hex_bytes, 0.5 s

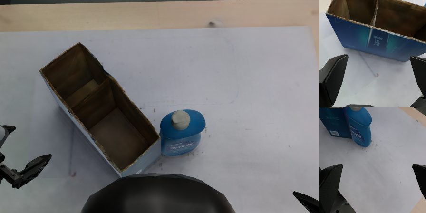R 226 513 86, -56 64 53, 68 -2 73, 82. L -209 557 138, 48 65 59, 80 -6 -59, 75. Camera 784, 0 94 34, 100 0 0

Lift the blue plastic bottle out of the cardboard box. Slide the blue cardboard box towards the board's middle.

8B478B9038E37D370D00082C8F48D47367B3893282
